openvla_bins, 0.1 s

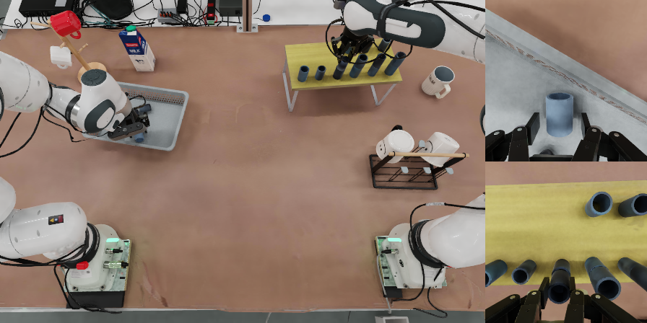R 343 -347 975, 3 37 93, 100 -7 0, 30. L -416 -116 1149, 1 36 93, -94 32 -11, 57. Camera 1046, -1 -36 -93

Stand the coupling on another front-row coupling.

128 128 128 128 128 128 0 128 128 128 128 128 128 164
